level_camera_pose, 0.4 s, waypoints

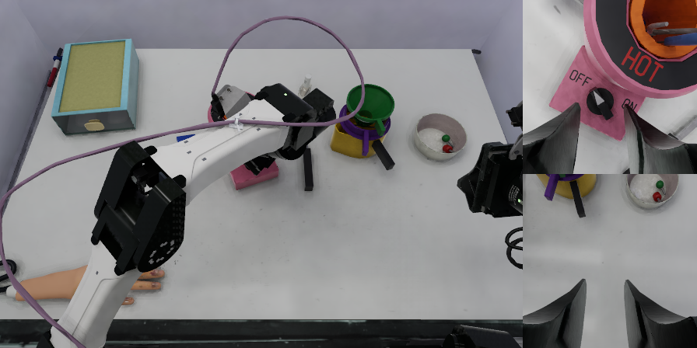R 332 504 285, -7 57 82, 100 0 9, 32. L -20 641 429, -48 70 53, 62 -16 77, 39. Camera 727, 0 86 51, 100 -1 0
R583626321493557582600500509032 L495660357452570553562484577039

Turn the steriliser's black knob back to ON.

R583626321492557582600500510034 L495667357451570552563487577040
